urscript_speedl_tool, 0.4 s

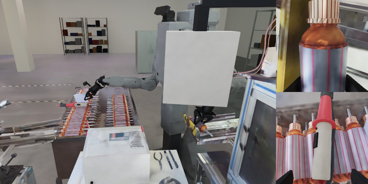R -438 583 1459, -72 69 -3, -2 2 100, 67. L 348 533 939, -32 94 10, 90 27 34, 48. Camera 747, 0 34 94, 100 0 0

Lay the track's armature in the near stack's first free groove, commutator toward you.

speedl(in_tool([0.000, 0.000, 0.000, 0.00, 0.00, 0.00]), a=5) # right
rq_move(62) # right
speedl(in_tool([0.032, -0.055, -0.118, 0.05, 0.08, 0.16]), a=5) # left
rq_move(248) # left
